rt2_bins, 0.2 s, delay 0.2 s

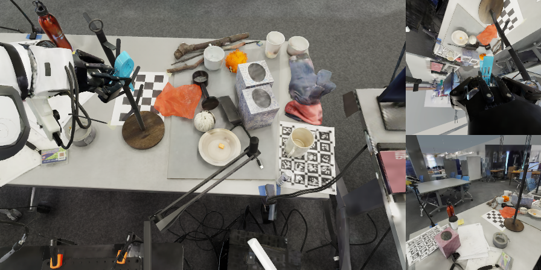R 512 -183 492, 48 -54 -69, 80 60 8, 24. Camera 109 -359 997, 45 -1 -89, -2 -100 0

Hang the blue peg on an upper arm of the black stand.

0 128 128 127 130 128 128 255
